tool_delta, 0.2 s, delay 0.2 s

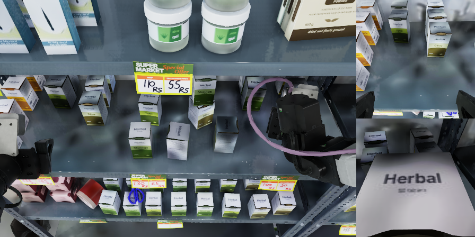R 282 517 436, 27 44 85, 96 -6 -28, 54. L -324 494 333, 0 47 88, 100 0 0, 77. Camera 672, 0 77 63, 100 0 0

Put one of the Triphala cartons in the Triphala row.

R496505552519503496489 L500504496499500500501
